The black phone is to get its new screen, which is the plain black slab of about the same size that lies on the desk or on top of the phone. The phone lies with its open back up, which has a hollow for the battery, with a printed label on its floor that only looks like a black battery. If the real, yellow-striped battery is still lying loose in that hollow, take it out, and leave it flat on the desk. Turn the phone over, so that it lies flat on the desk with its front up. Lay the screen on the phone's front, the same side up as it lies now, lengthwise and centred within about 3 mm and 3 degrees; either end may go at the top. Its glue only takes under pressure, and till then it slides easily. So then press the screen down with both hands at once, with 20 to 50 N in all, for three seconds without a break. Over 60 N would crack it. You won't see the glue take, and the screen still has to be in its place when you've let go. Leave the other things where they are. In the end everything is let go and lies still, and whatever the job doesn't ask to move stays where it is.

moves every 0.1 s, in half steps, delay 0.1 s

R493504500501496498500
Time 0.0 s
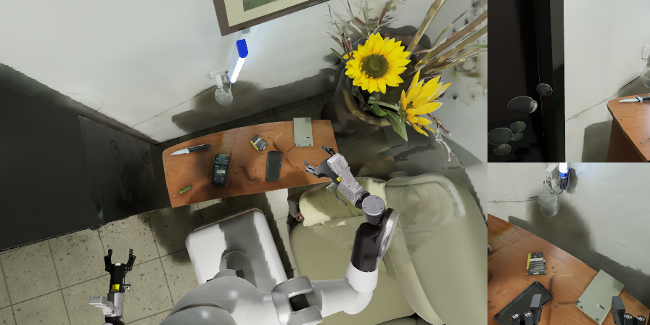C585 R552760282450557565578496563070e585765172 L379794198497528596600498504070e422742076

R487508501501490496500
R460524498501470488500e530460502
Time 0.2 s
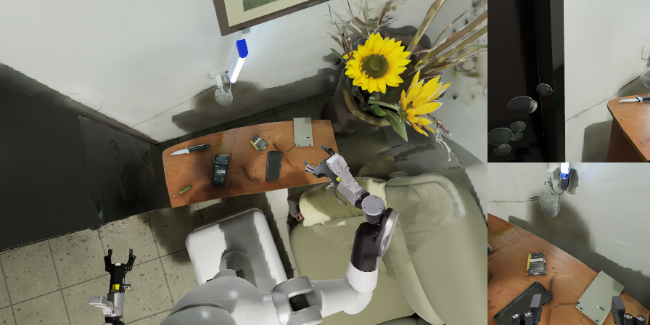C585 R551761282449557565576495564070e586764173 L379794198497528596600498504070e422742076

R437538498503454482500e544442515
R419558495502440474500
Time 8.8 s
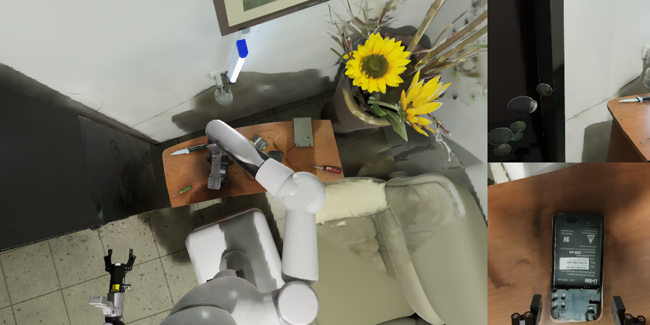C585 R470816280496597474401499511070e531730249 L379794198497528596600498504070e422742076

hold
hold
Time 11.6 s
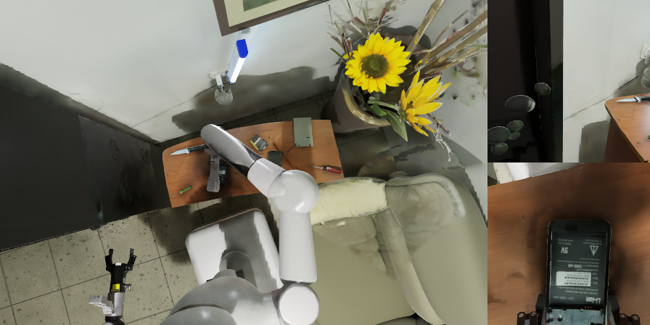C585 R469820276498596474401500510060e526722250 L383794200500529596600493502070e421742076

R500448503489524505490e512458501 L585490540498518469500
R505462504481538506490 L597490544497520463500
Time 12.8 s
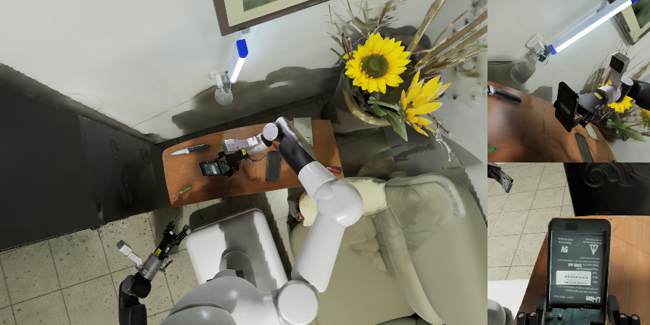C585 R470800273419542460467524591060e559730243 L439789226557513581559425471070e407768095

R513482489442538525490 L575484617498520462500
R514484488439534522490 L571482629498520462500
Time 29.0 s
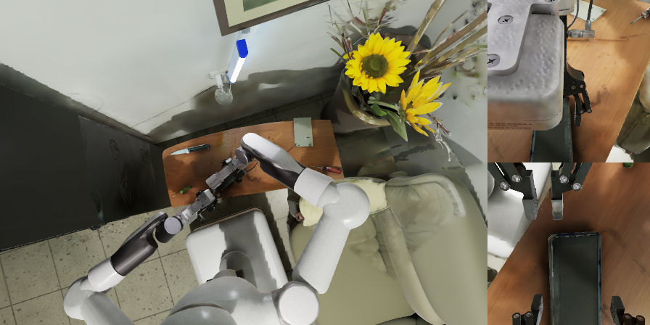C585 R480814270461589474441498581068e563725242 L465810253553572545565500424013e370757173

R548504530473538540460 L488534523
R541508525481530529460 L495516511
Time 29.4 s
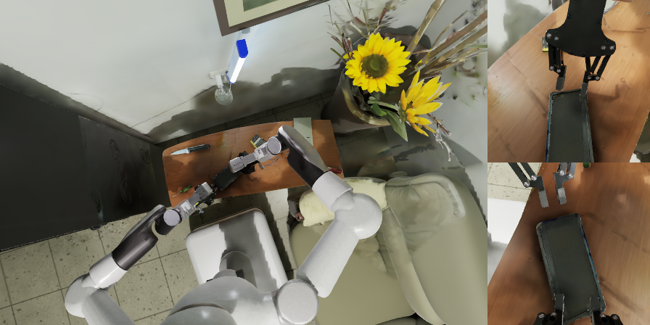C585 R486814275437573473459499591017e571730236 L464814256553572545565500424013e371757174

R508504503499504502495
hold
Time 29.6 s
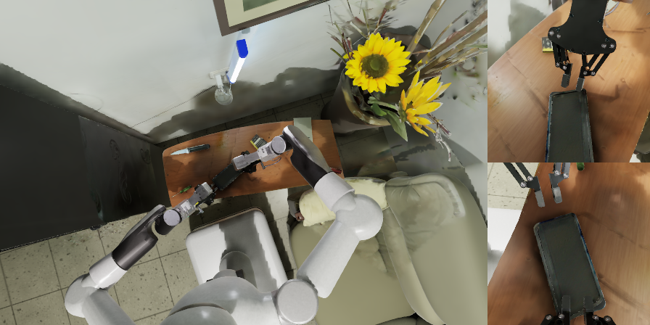C585 R487815275436572473461499592012e572730236 L463814256553572545565500424013e371757174

hold
hold
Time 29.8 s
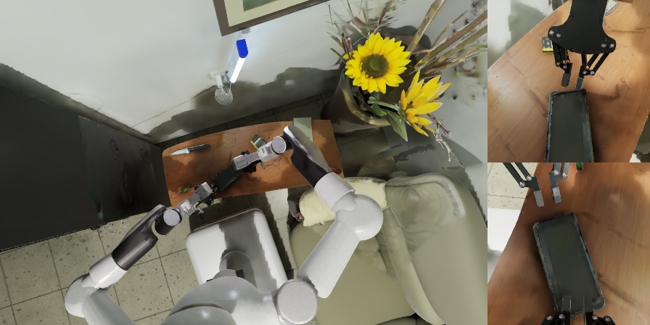C585 R487814275436572474461499592012e572730236 L463814256553572545565500424013e371757174

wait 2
R497502498 L506502505
R492504497 L515504511
R482512491 L529506524
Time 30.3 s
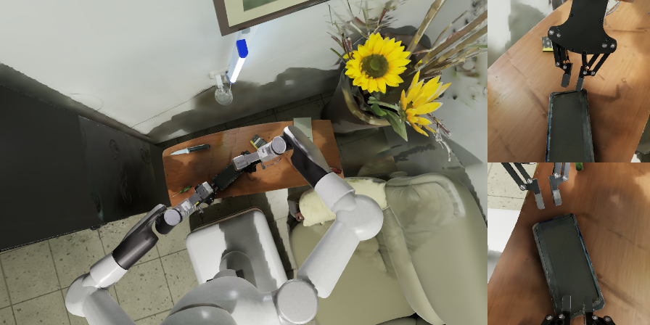C585 R487815275436572474461499592012e571730236 L465815257553572545565500424013e372758175

R472518487 L541508535
R475518487 L536510529
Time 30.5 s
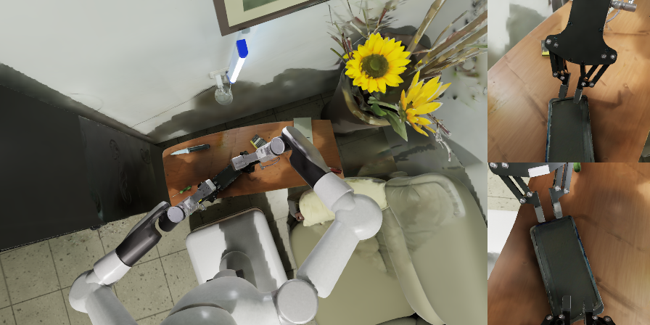C585 R484816274435572474462499592012e571731236 L469816260553572545565500424013e376759178

R485520489 L523512517
R494518495 L507514508
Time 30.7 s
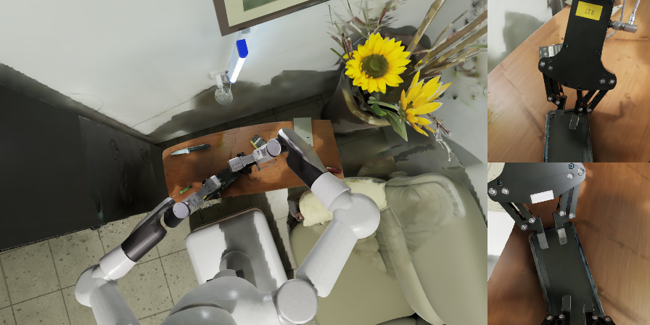C585 R482818273436572474461499592012e570732237 L471817262553572545565500424013e378760180

R501516498 L503512502
R504514498 L498516496
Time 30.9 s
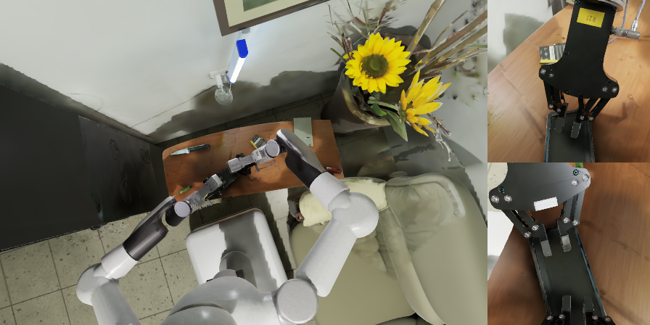C585 R482819273436572474461499592012e569732237 L471818263552572545565500424013e379760181

R505514496 L495518489
R508514496 L491524486
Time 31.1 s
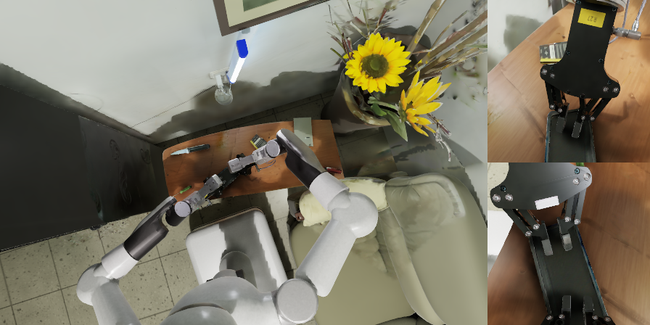C585 R482820273436572474461499592012e569733237 L471819263553572546565500424013e379760181

R512518494 L488526486
R512520494 L488524486
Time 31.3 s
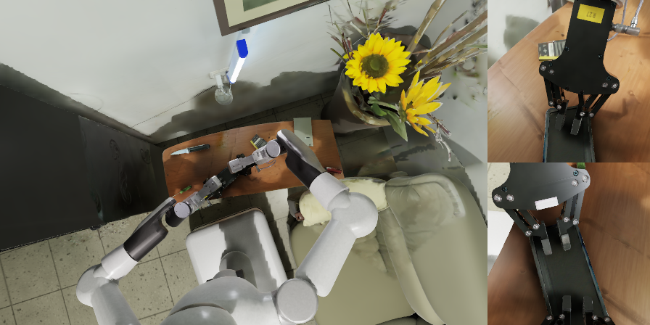C585 R482820273435571474461498592012e569733237 L471820262553571546565501424013e378761180

R512520494 L489526485e499512484
R514520495 L489526485e499510487
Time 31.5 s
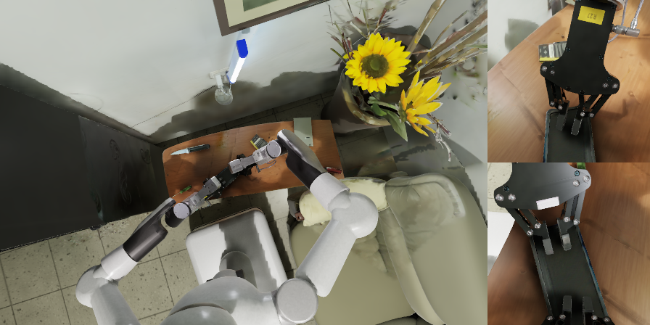C585 R482820273434571474461498592011e569733237 L471820262554570547565501424012e378761179

R514520495 L489524485495498504500
R514520495496500495500 L489524485495498504500
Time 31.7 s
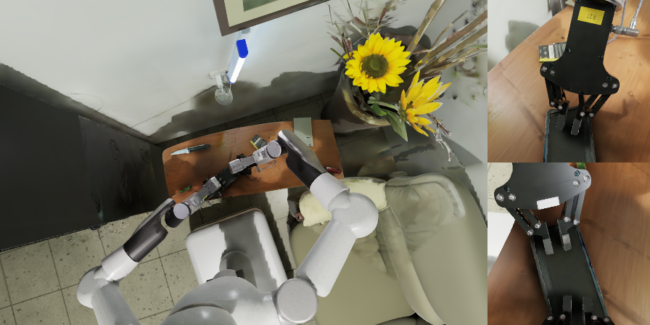C585 R482820273434571474461497592011e569733237 L471820262554569547565501424012e378762178

R512518494496500495500 L489524485494498505500
R514520495499500494500 L489524485492498504500
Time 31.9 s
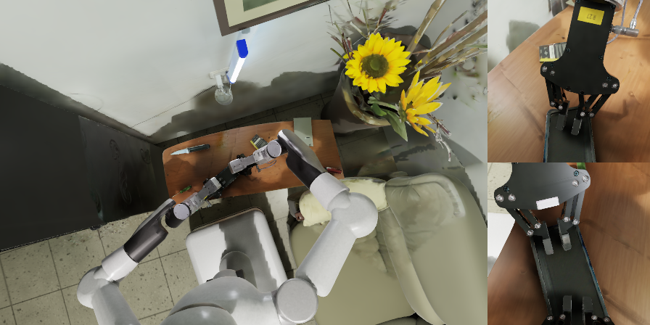C585 R482820273434570473461498592011e569733237 L471820262554569548565501424012e378762178

R514520495499502494500 L489524485493500502500
R512518494499502494500 L491524486495500504500
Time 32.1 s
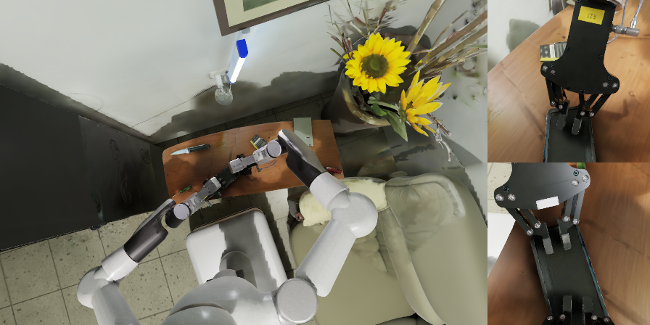C585 R482820273434570473461498592011e569733237 L471820262554570548565501424012e378762178

R512518494499500494500 L491526486495500504500
R512520494499500494500 L491524486495500504500
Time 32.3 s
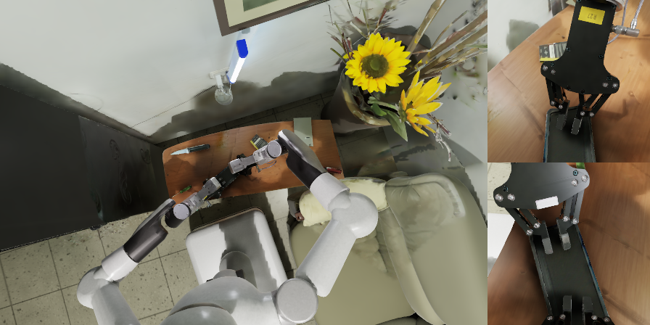C585 R482820273434570474461498592011e569733237 L471820262554569547565501424012e378762178

R514520495499500494500 L491524486495500504500
R514520495499500494500 L491524486495498504500
R514520495499500494500 L491524486494498505500
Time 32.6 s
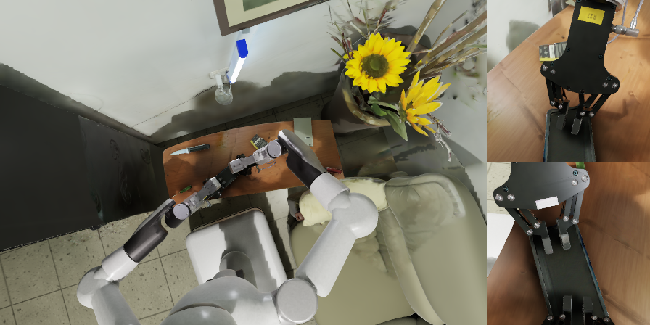C585 R482820273434570474461498592011e569733237 L471820262554569548565501424012e378762178

R514520495499500494500 L491524486492500504500
R514520495499500494500 L491524486493500502500
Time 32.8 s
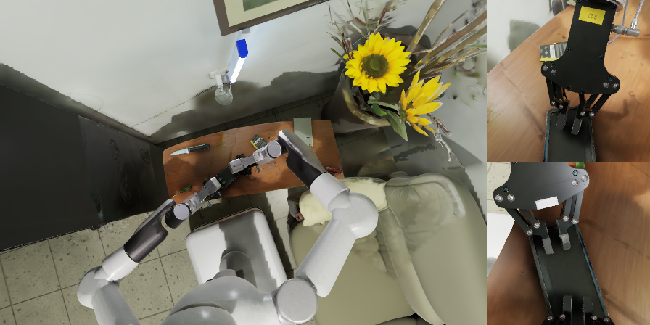C585 R482820273434570474461498592011e569733237 L471820262554570548565501424012e378762178

R514520495499500494500 L491524486495500504500
R514520495499500494500 L491524486495500504500
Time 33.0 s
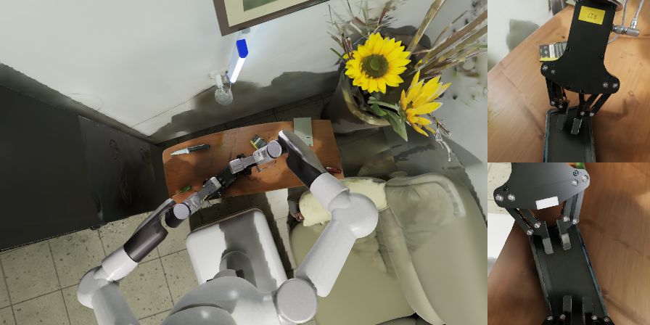C585 R482820273434570474461498592011e569733237 L471820262554570547565501424012e378762178

R514520495498500493500 L491524486495500504500
R514520495498500493500 L491524486495500504500
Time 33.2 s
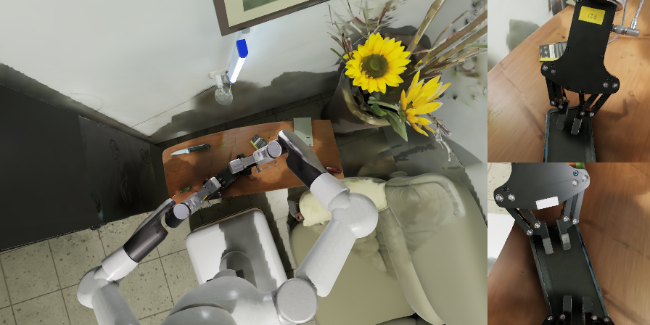C585 R482820273434570474461498592011e569733237 L471820262554570547565501424012e378762178

R514520495499500494500 L491524486495498504500
R514518495499500494500 L491524486495498504500
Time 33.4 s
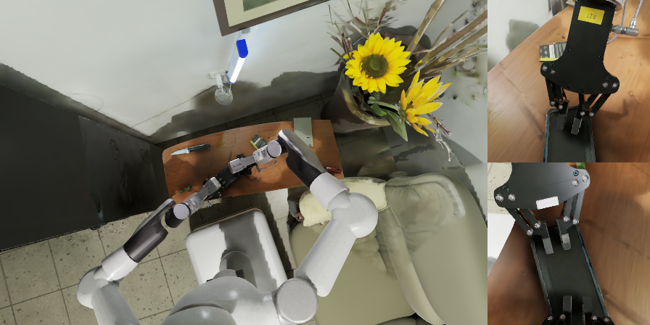C585 R482820273434570473461498592011e569733237 L471820262554570548565501424012e378762178

R514518495499500494500 L491524486493500502500
R512520494499500494500 L491524486493500502500
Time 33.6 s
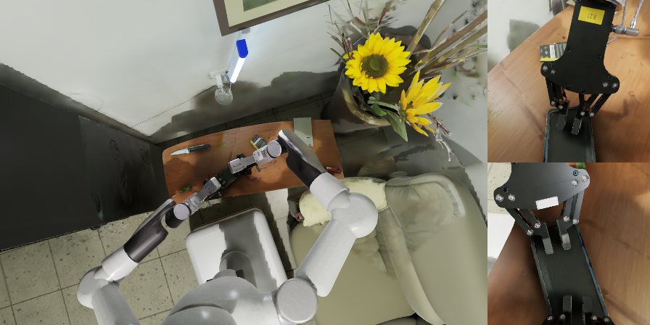C585 R482820273434570473461498592011e569733237 L471820262554569548565501424012e378762178

R512520494499500494500 L491524486494500505500
R514518495499500494500 L491524486494500505500
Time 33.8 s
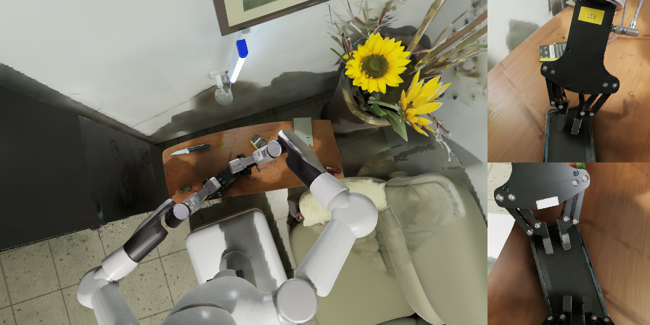C585 R482820273434570473461498592011e569733237 L471820262554569548565501424012e378762178

R514518495499500494500 L491524486495500504500
R512520494499500494500 L491524486495498504500
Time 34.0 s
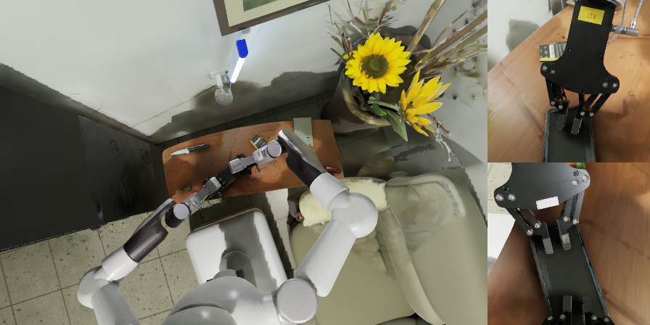C585 R482820273434570473461498592011e569733237 L471820262554570547565501424012e378762178

R512520494499500494500 L491524486495498504500
R514518495499500494500 L491524486493500502500
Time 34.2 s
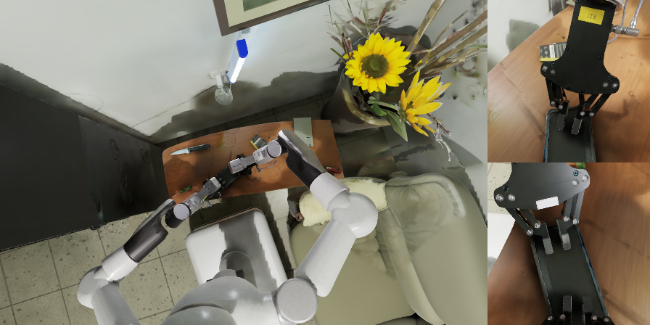C585 R482820273434570473461498592011e569733237 L471820262554569548565501424012e378762178

R514518495499500494500 L491524486493500502500
R512520494499500494500 L489524485494500505500
